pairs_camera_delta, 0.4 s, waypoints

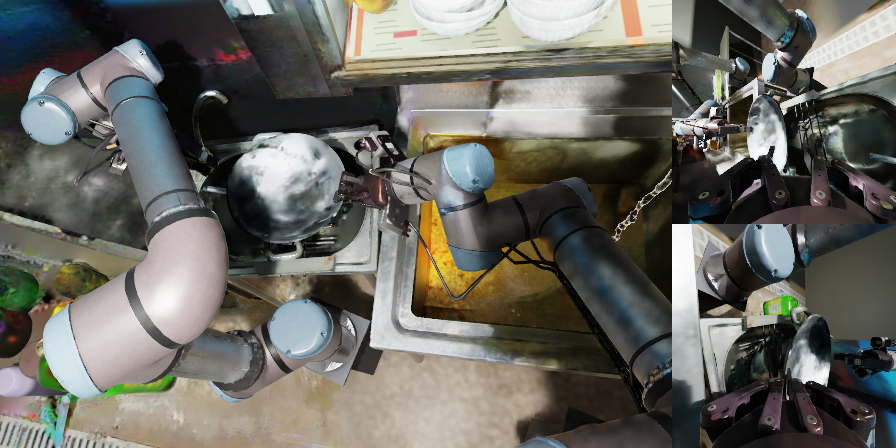R 10 -54 925, -64 9 76, -74 -35 -57, 6. L -258 -118 951, 82 38 44, -52 14 84, 50. Camera 1023, -22 -34 -91

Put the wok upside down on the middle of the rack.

R: position x=+0 y=+0 z=+0 rotation rx=+0.1 ry=+0.0 rz=+0.0 grip=-6 | L: position x=+46 y=+20 z=+25 rotation rx=+0.4 ry=+0.2 rz=-0.2 grip=-1
